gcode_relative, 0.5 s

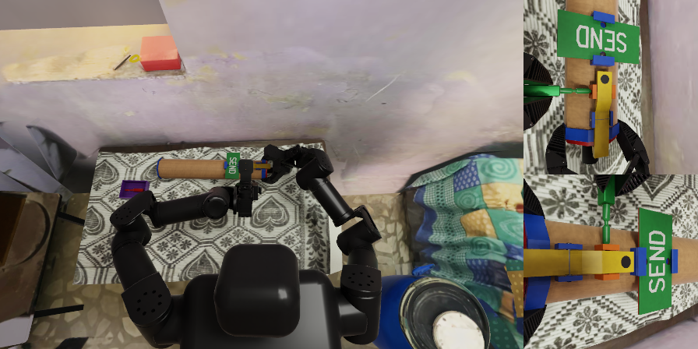R 510 -27 35, 4 65 -76, 100 -6 0, 84. L 433 30 96, 53 -2 -85, -7 -100 -1, 13. Camera 72 -13 1153, 35 -1 -94, -4 -100 -1

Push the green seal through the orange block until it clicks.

T1 G91 G1 X0.0 Y0.0 Z0.0 A0.0 B0.0 C0.0 S67.1
T2 G91 G1 X12.2 Y-1.1 Z3.0 A0.5 B0.0 C0.0 S0.0
